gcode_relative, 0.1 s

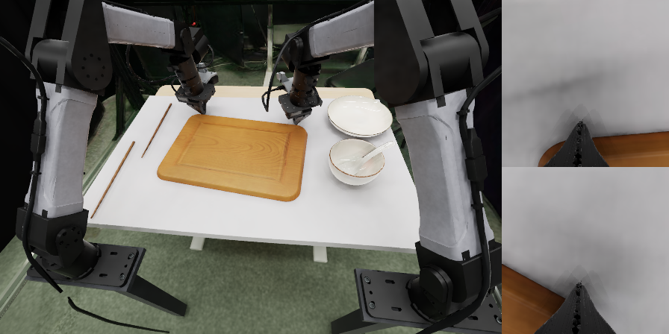R 449 -101 14, 19 5 -98, 43 -90 3, 0. L 483 191 14, 16 -5 -99, -24 -97 1, 0. Camera -98 -54 465, 62 11 -78, 11 -99 -6

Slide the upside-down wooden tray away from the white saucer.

T1 G91 G1 X-1.4 Y0.5 Z0.4 A-0.2 B-0.2 C0.2 S0.0
T2 G91 G1 X-4.0 Y-0.1 Z0.4 A0.1 B0.7 C0.0 S0.0
